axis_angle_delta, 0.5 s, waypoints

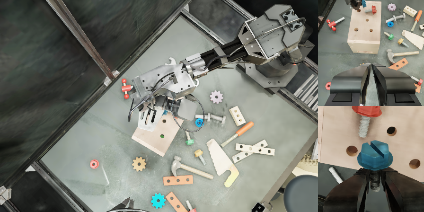R 191 -10 183, -13 -7 -99, -45 89 0, 10. L 75 210 306, 18 -65 -74, -96 -27 1, 0. Camera 115 62 807, 12 -13 -98, -74 -67 0

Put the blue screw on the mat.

right position: -17.7 5.4 -2.3; rotation: 0.71 -0.27 -0.65 0.6; gripper: 0.0
left position: 0.0 0.0 0.0
